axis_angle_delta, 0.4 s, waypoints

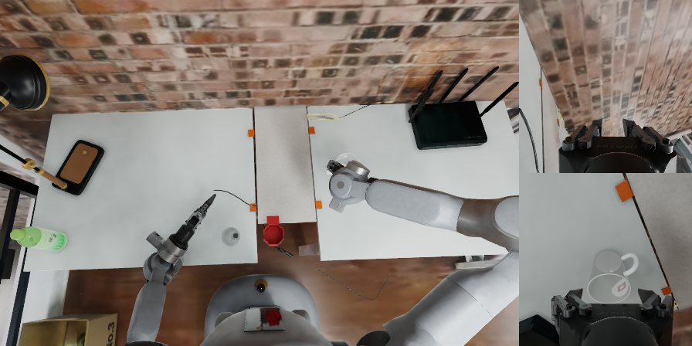R 500 -303 131, 44 -25 -86, 49 87 0, 87. L 418 148 143, 73 -63 27, -35 0 94, 31. Camera 168 5 1148, 31 -1 -95, -4 -100 0

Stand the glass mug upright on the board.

right position: 0.6 -0.4 -0.9; rotation: 0.18 0.11 -0.98 0.8; gripper: 10.2
left rotation: 0.40 0.91 0.12 0.1; gripper: 3.2
